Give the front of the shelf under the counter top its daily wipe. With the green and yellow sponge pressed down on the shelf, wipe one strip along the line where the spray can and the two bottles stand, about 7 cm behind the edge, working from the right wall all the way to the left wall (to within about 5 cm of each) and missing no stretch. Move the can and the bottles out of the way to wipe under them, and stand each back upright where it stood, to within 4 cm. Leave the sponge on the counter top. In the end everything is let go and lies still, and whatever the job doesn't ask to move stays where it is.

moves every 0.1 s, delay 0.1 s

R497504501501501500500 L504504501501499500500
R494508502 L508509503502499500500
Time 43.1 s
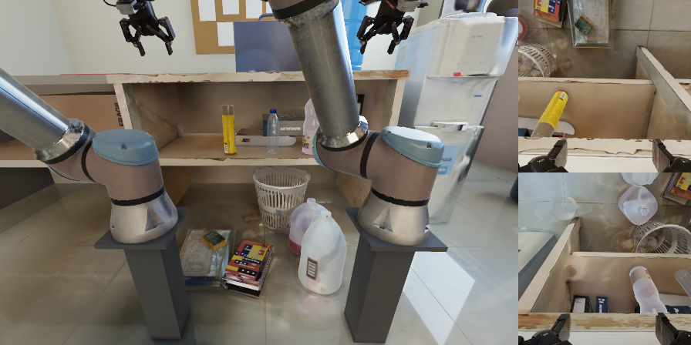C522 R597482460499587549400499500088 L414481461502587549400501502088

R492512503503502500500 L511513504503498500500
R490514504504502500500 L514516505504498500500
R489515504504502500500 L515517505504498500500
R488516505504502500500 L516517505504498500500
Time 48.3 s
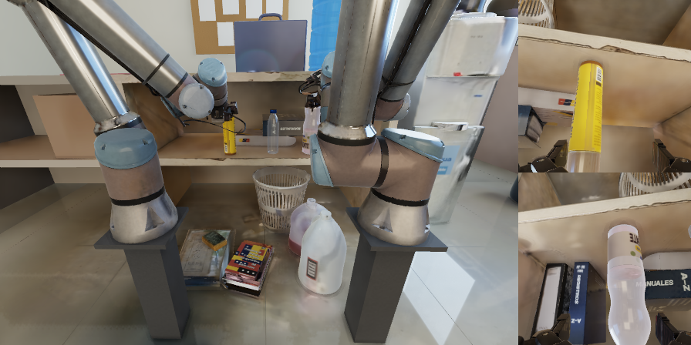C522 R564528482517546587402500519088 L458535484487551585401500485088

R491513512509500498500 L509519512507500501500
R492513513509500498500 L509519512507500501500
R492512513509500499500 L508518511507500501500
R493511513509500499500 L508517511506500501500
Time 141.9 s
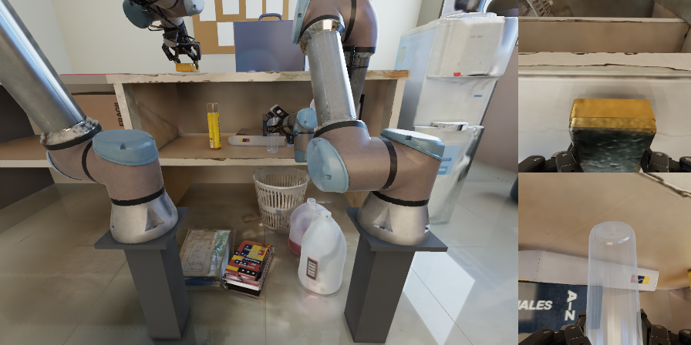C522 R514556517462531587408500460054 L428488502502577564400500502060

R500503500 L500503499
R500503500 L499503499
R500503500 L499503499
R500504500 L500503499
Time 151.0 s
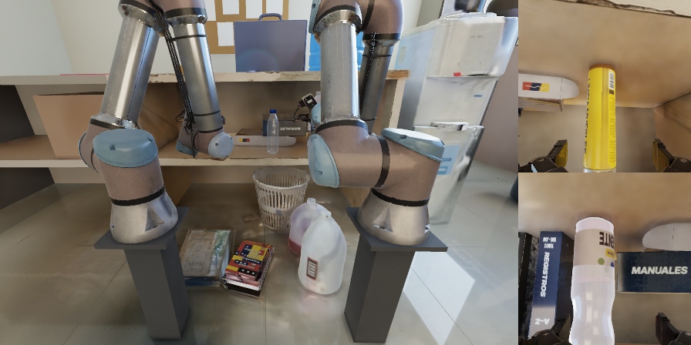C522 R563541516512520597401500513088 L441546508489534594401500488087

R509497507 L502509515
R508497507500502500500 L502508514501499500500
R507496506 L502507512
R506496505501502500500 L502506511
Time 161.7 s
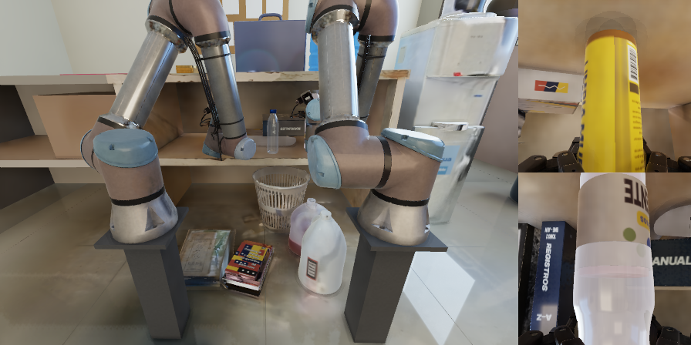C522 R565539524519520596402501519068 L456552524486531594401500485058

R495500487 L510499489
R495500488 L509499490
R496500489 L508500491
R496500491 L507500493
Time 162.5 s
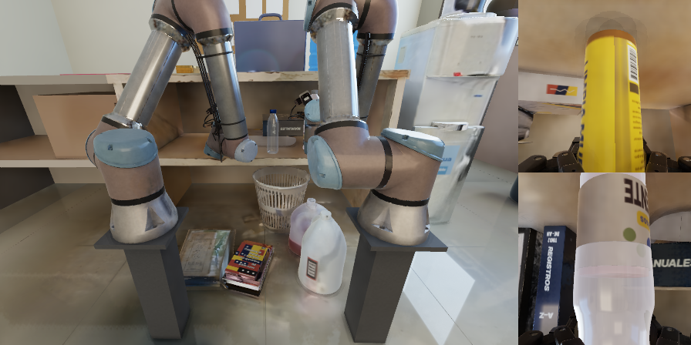C522 R563539519519520596402501519068 L460552520486531594401500485058

R498504495 L504503496
R498505496 L503503496
R498504496 L503503497
R499505497 L502504498
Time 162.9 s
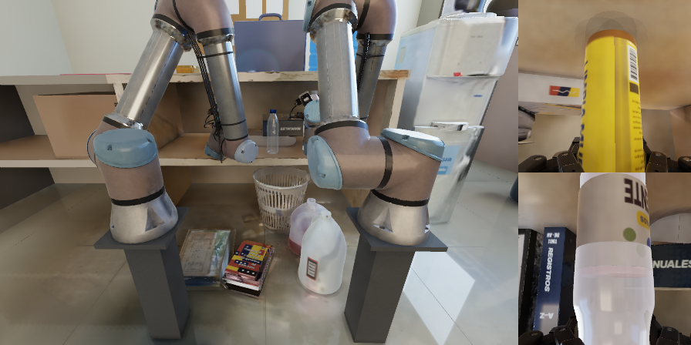C522 R562539518519519596402501519068 L461552519486531594401500485058

R499505498 L501504498
R500505499 L500504499
R500505499 L500505499
R500505500 L500505500
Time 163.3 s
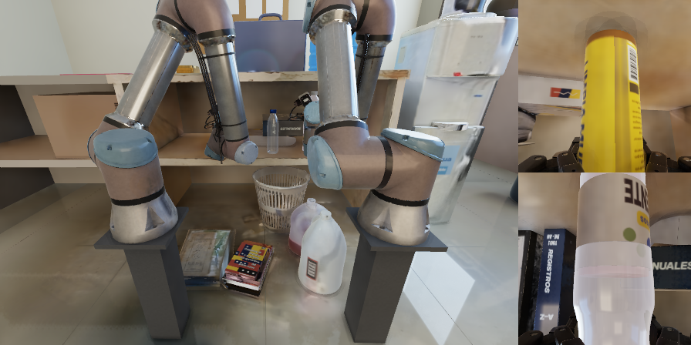C522 R562540517519519596402501519068 L462553518486531594401500485058

R500505500 L500505500
R500505500 L500505500
R500505500 L500504500
R500505500 L500504500
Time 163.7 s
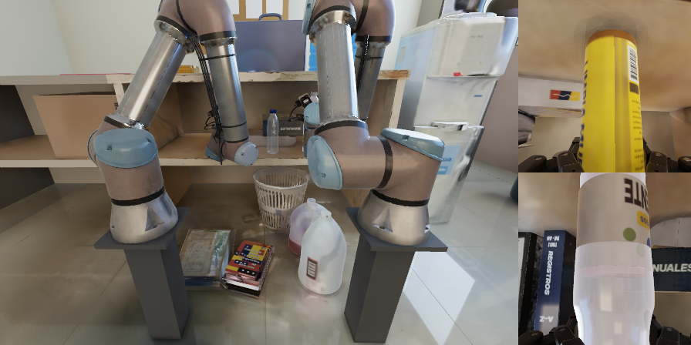C522 R562541517519519596402501519068 L462554518486531594401500485058

R500504500 L500504500
R500504500501500500520 L500503500501500500530
R500504500500500500520 L500503500501500500530
R500503500500500501520 L500502501501500500530
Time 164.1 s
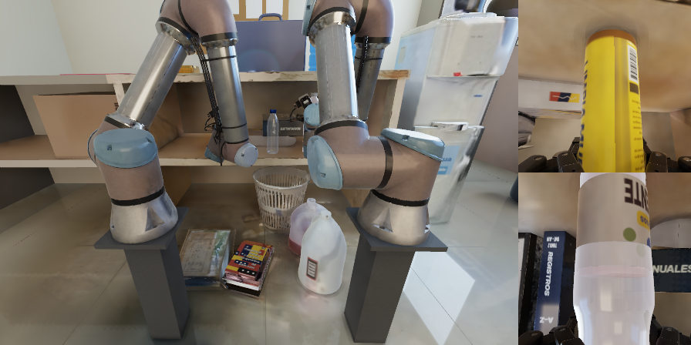C522 R562542517519519596402501519068 L462555518486531594401500485058

R500503500500500501520 L501501501500500500530
R500503500500500501515 L501501501500500500523
R500503500 L500501501500500500508
L500501500
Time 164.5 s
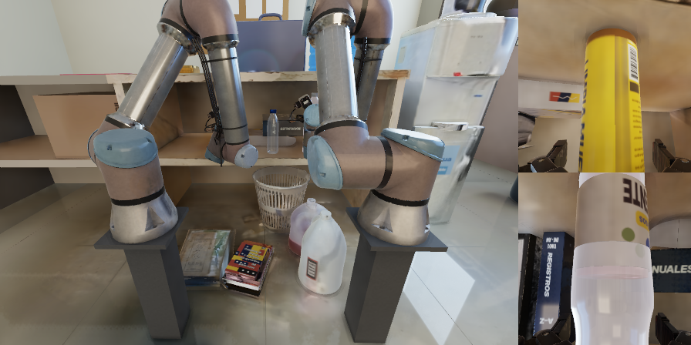C522 R562542517519519596402500519087 L462555518486531594401500485088

hold
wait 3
R499499494 L501499494
R498498488 L502499488
R496498483 L503499482
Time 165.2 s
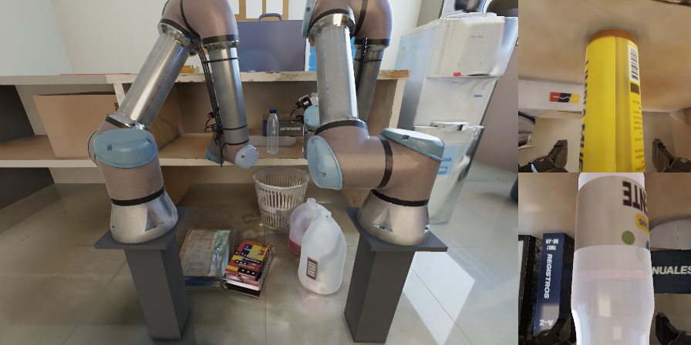C522 R562543517519519596402500519088 L462555518486531594401500485087

R495497479 L503498479
R494497477 L503497477
R494498476 L503497476
R495498475 L503497475
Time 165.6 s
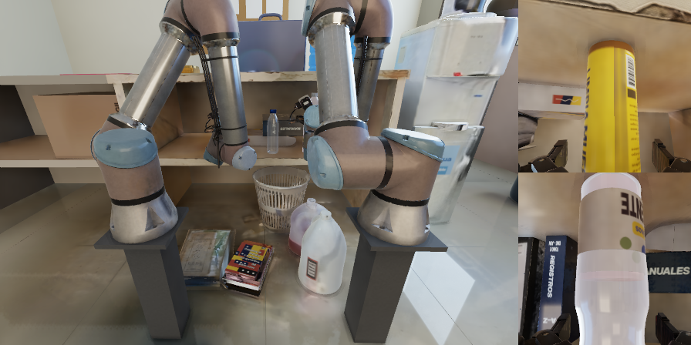C522 R561543513519519596402500520088 L462556514486531594401500485087

R495498477 L503497478
R495497477 L503497478
R495497478 L503497479
R495496479 L503497479
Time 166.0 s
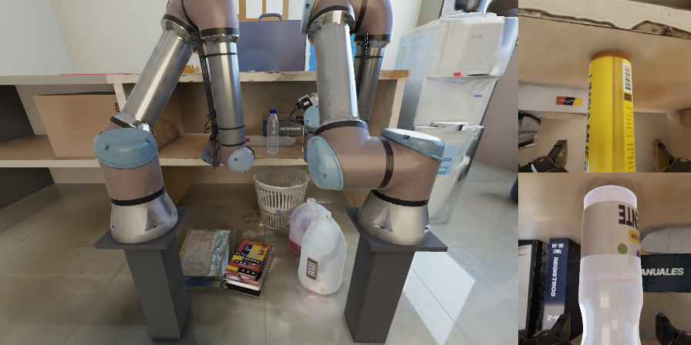C522 R560542507519519596402500520088 L463555508486531594401500485087

R496496480 L503497480
R496496482 L503497482
R496494482 L502494482
R496491482 L502490482
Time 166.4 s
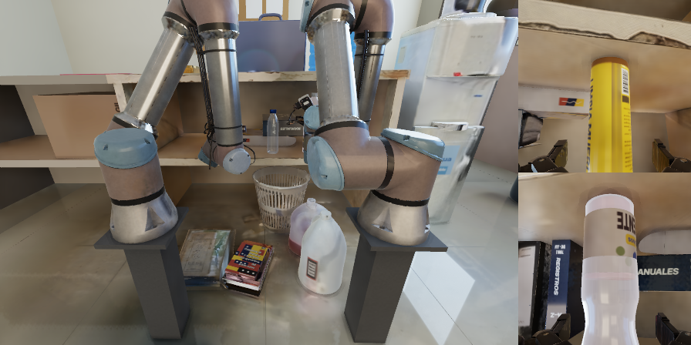C522 R559542503519519596402500520088 L464554504486531594401500485087

R496489482 L502488482
R496485483 L502485483
R496482484 L502483484
R497482485 L502482486
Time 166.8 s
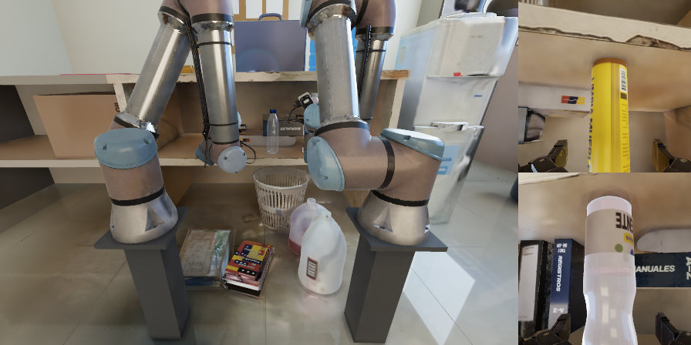C522 R558539498519519596402500520088 L465552499486531594401500485087

R497486489 L501485490
R498490493 L501490493
R499494496 L500494496
R499497497 L500497498
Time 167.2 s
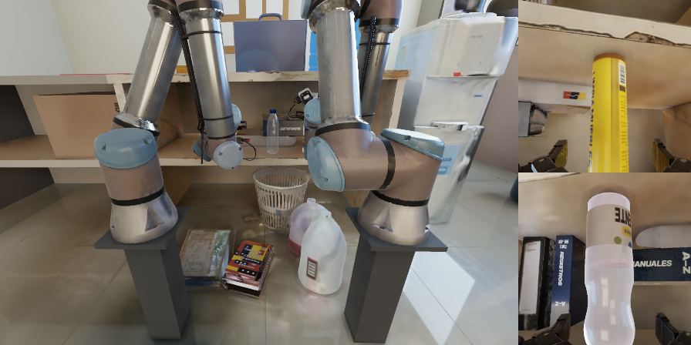C522 R558536496519519596402500519088 L465548497486531594401500485087

R499498498 L500498499
hold
hold
hold
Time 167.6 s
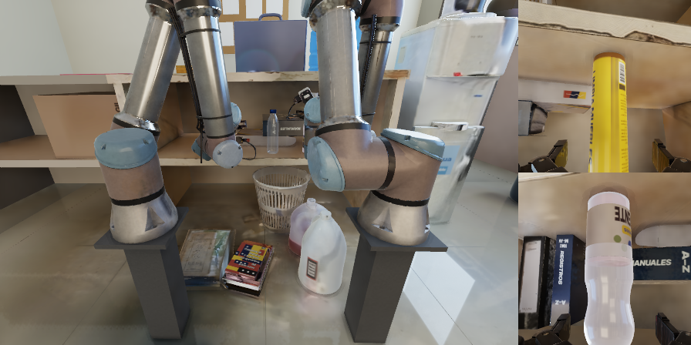C522 R558535495519519596402500519088 L465548496486531594401500485087

hold
hold
hold
hold
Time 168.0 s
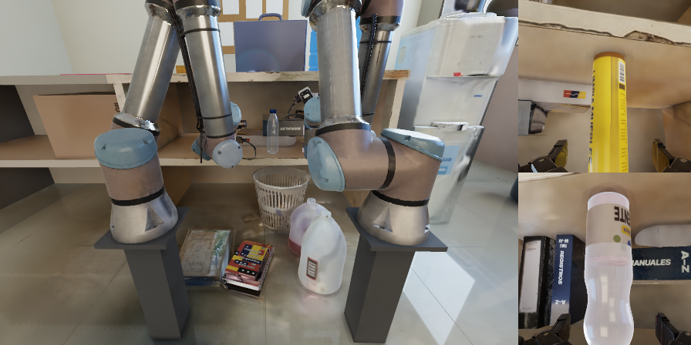C522 R557535495519519596402500519088 L465548496486531594401500485087

hold
hold
hold
hold
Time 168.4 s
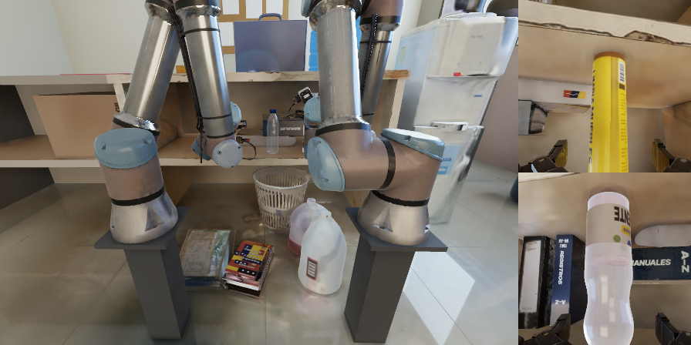C522 R557535495519519596402500519088 L465548496486531594401500485087

hold
hold
hold
hold
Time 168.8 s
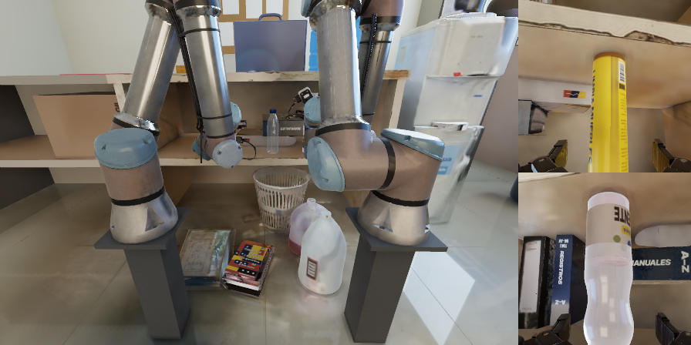C522 R557535495519519596402500519088 L465548496486531594401500485087

done
